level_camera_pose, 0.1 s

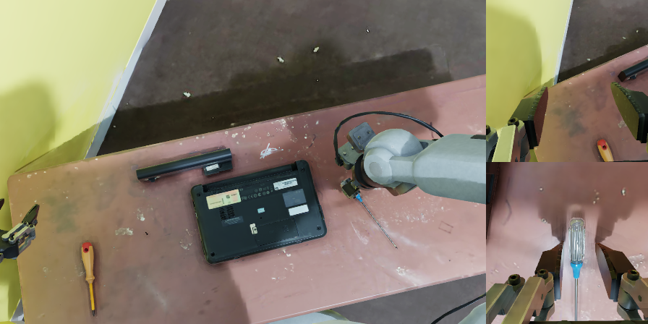R 241 1223 240, 0 100 1, 82 -1 58, 32. L -382 968 159, 11 71 70, 99 0 -16, 56. Camera 1238, 0 97 24, 100 0 0
R560806310500600501582499558032 L405742290511571570599500484056

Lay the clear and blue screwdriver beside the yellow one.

R560807309500600500582500558032
